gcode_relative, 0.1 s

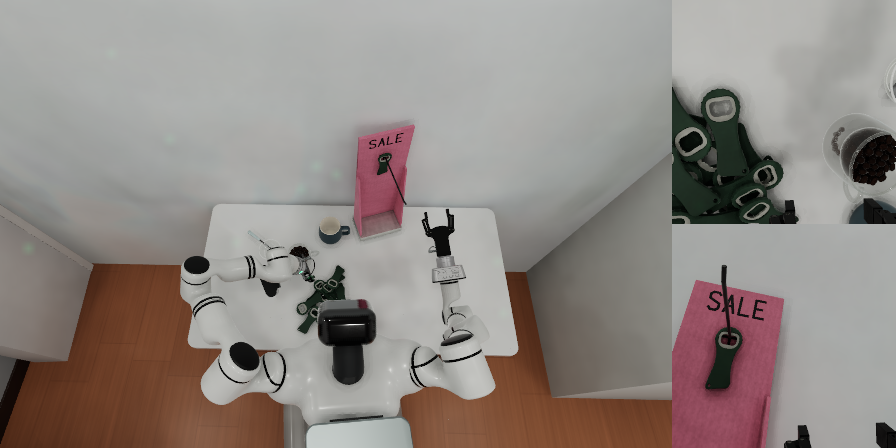R 488 -314 289, 93 11 35, 5 -99 16, 62. L 377 117 137, 29 -17 -94, 90 38 22, 62. Camera -107 21 1411, 46 0 -89, -3 -100 -1

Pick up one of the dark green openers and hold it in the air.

T2 G91 G1 X-13.9 Y-7.4 Z-10.0 A-1.8 B3.8 C0.7 S62.0
